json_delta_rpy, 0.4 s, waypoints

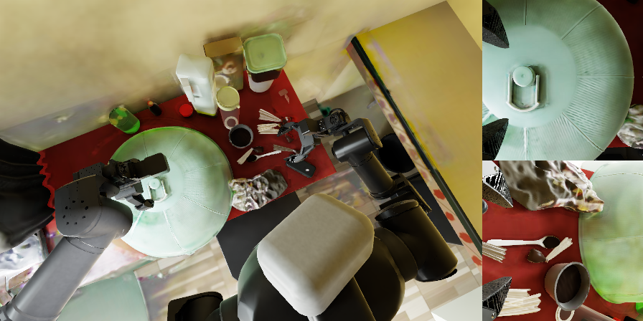R 351 -158 75, 11 67 -73, 99 -17 0, 92. L 379 314 227, 0 -4 -100, -100 5 0, 92. Camera 207 68 958, 18 -8 -98, -40 -92 0

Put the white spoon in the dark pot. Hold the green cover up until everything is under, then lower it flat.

{"right": {"position": {"x": 1.9, "y": 6.6, "z": -16.4}, "rotation": {"roll": 0.0, "pitch": 0.0, "yaw": -0.4}, "grip": 0.50}, "left": {"position": {"x": 2.6, "y": 0.1, "z": -14.0}, "rotation": {"roll": 0.0, "pitch": 0.0, "yaw": -0.4}, "grip": 0.61}}
